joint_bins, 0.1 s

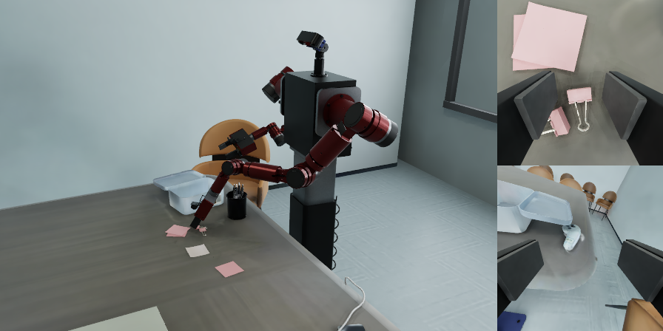R joints 51 -93 77 117 -50 -16 -155, 284 -429 139, 92 0 -38, 11 -96 27, 78. L joints -120 -114 137 -51 5 61 -25, 561 75 30, 44 -24 -87, -48 -88 0, 43. Camera 939 1740 890, -32 -88 -34, -94 34 0

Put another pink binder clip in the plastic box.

128 128 128 128 128 128 128 253 127 128 128 130 128 127 128 143
